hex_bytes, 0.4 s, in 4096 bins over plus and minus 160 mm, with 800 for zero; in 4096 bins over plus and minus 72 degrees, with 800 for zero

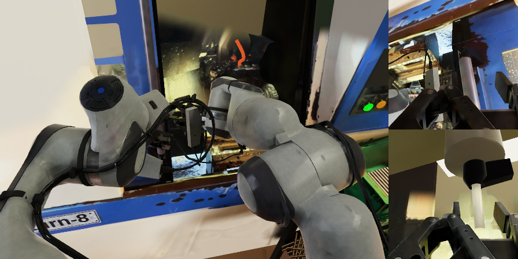R -92 709 799, -83 27 49, -7 -92 38, 47. L -114 568 501, 9 88 46, -98 1 18, 50. Camera 966, 0 71 70, 100 0 0

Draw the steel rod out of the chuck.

8027FF7F18038027FEED88007FD7FB800800800710
